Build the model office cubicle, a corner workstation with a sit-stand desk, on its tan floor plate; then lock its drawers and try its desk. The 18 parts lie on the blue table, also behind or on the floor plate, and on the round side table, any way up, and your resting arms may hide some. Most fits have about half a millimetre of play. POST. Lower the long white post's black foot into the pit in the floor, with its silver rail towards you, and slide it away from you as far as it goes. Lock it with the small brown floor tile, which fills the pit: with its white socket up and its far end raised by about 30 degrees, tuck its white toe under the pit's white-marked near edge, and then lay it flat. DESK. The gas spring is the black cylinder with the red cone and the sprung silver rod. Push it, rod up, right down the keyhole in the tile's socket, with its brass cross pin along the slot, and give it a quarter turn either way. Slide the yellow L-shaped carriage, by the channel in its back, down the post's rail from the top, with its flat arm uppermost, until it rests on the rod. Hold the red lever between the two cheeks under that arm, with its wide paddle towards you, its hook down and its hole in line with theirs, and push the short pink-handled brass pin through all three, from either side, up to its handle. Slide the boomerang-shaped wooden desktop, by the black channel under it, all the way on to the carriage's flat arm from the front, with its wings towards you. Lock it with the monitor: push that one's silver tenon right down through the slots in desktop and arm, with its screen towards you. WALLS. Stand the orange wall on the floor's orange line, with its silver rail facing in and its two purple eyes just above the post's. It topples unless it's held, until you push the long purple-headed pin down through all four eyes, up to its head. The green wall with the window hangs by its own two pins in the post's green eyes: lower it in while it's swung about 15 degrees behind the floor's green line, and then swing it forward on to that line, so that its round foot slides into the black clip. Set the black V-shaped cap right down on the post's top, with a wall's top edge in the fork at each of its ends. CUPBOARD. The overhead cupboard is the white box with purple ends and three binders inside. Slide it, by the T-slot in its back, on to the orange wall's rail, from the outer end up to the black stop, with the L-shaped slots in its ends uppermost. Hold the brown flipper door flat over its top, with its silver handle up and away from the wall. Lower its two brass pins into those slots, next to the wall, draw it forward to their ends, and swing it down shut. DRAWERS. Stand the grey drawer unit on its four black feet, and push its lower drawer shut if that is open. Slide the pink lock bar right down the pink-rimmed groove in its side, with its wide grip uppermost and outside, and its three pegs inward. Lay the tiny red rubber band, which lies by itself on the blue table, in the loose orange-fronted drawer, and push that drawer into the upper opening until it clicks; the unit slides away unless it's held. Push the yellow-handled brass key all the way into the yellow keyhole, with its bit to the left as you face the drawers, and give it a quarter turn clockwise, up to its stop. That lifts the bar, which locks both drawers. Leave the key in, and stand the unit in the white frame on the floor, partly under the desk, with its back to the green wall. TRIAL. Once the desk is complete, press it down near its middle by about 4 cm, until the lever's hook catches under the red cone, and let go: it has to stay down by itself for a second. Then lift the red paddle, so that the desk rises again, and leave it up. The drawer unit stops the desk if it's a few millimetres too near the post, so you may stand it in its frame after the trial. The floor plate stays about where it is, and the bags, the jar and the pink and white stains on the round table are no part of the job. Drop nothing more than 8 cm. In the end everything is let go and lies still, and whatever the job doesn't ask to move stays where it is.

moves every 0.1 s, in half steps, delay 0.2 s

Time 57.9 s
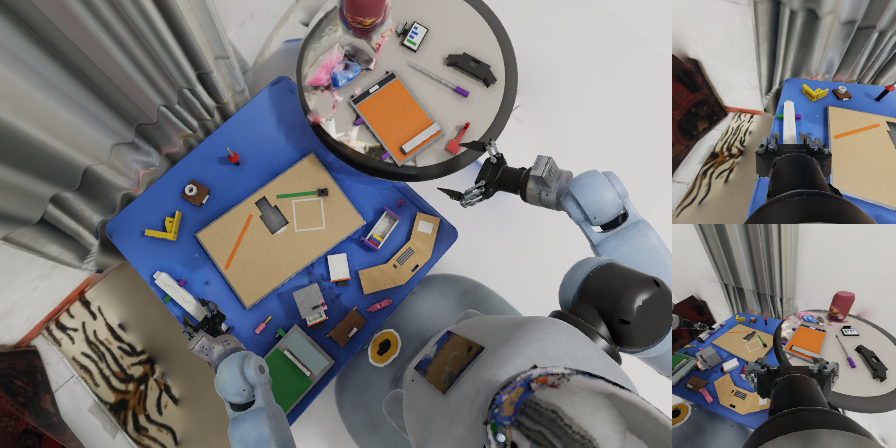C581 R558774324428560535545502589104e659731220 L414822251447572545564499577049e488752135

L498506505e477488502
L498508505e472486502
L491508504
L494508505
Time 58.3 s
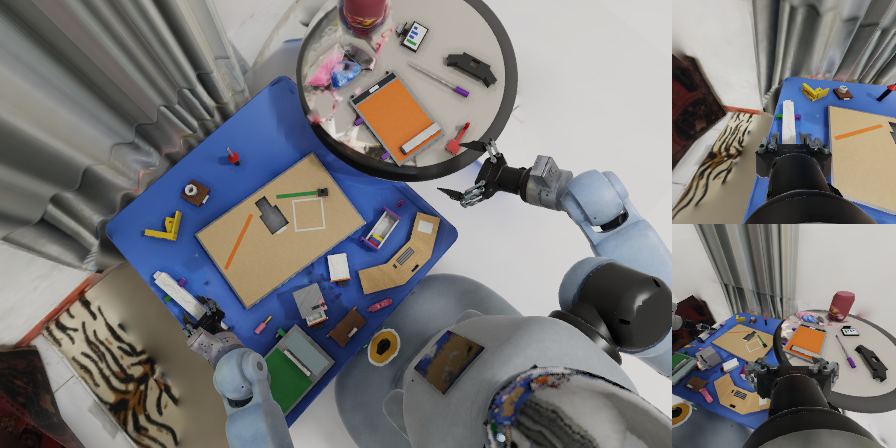C581 R558774324428560535545502589104e659731220 L413824252447572545564499577049e486751136

L497504503500498500460
L502502504500500500460e492496502
L503500503500500500463e491494500
L501500502500500500471
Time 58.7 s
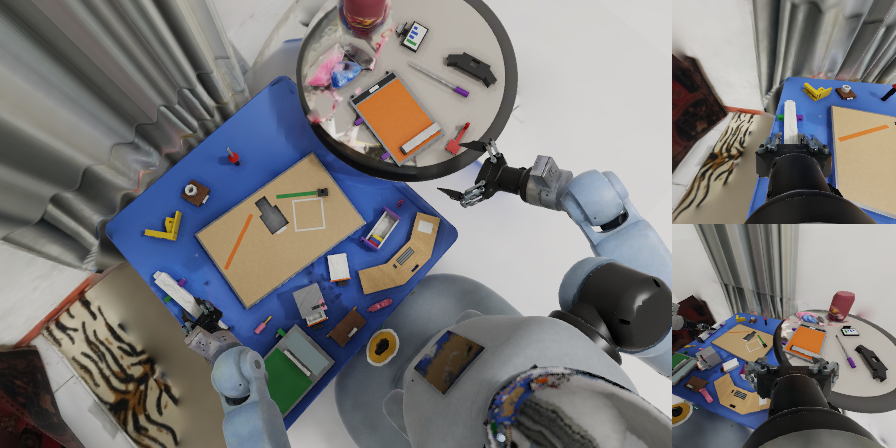C581 R558774324428560535545502589104e659731220 L412825253446572544563500577034e483750137

L501500502500500500471
L501500502500500500471
hold
hold
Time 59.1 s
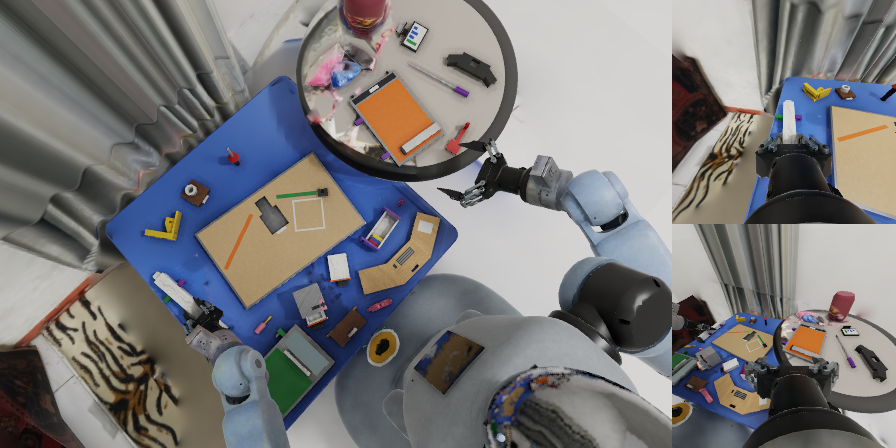C581 R558774324428560535545502589104e659730220 L412825253446572544563500577030e482750137

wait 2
R481496487513492505460 L500474500
R463492473527486510460 L500448500
R456496461529484511460e517458479 L503430507509510496490
R456496461529484511469e527456496 L506430513517520490490e460438450
R455498459529482511481 L511434510519524489490e453426447
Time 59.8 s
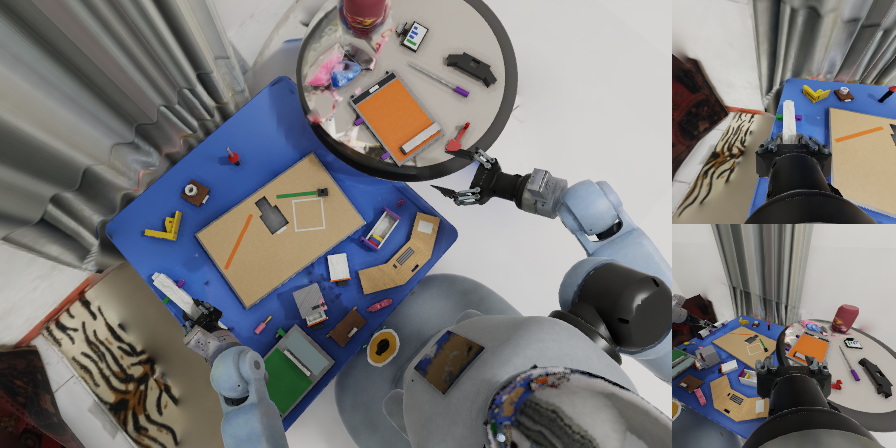C581 R552771321423551538539491592069e659728216 L413819253448573545564498577030e481747135

R454498462529482511491 L516432515519526489490
R456496467527484510500e518488520 L531432525520524486490
R458494471525486511500e524488533 L531434523518522487490
R472500473516488506500 L524452520514516492490e475456483
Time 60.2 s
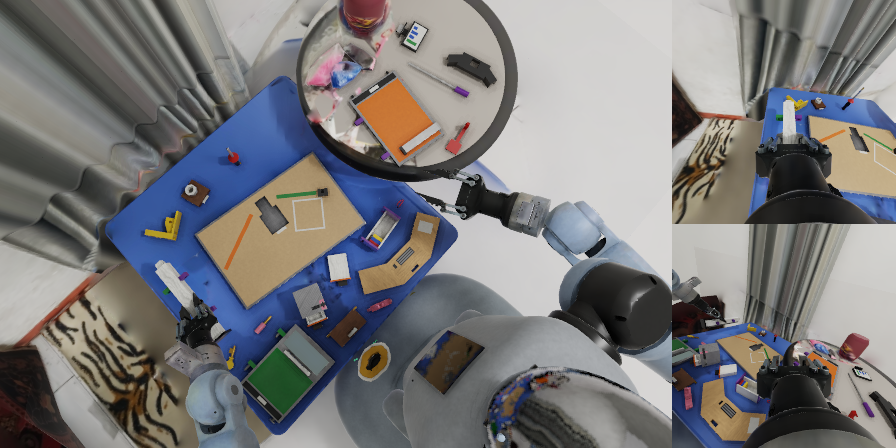C581 R543769314414535538529472592045e662724216 L417807256465570562575482563030e474735126

R474502477516490506500 L524454518512514492490e474458488
R467494480521488508500 L534444526514518492490
R468496479519490509500e509508529 L535442528514518492490
R469494481519490507500e511506534 L533444529514518492490
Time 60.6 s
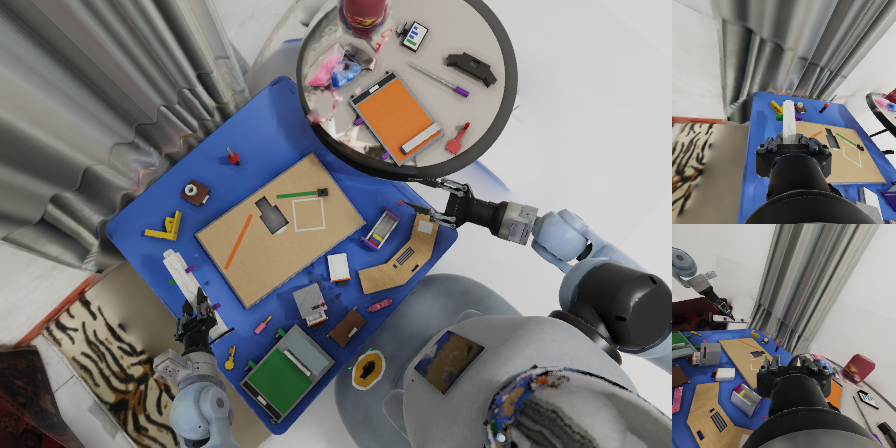C581 R536768309409525534523460589045e664724220 L423797260478565573580469551030e470727122

R467496476519488507500 L538442531514518492490
R467492480519490509500 L537440532514516492490e480472500
R467494482521490508500 L539440533514516492490e479472503
R467494482521488508500e495524528 L541440532514518492490
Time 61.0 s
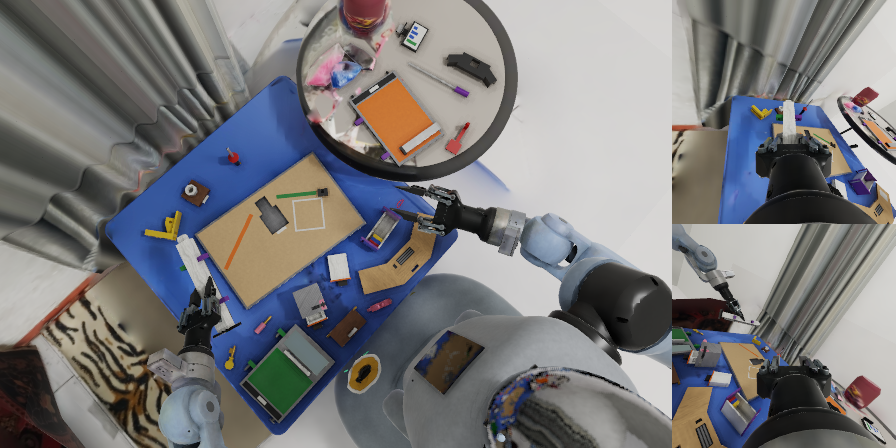C581 R529766305406515530519448583045e664727224 L431787266493559580583459538030e467724122

R467494482519488509500e499522536 L545442532516518491490
R467494480521488508500 L544444533514516492490
R467492480521488508500 L544444533513516490490
R468492484521490508500e492524535 L547440536516518491490e481490515
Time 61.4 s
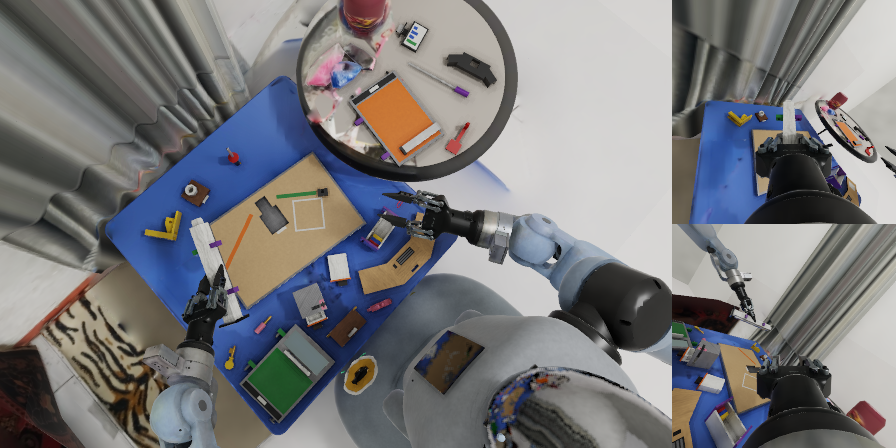C581 R523764301403505524515436576045e662732229 L439776271506551586584451524030e464721123

R467492485519490509500e495522542 L544442533516516491490e479488516
R467494480520486506500 L541446532514516492490
R467492482521488508500 L541448532513516490490
R468490484521490508500 L544446533515518489490
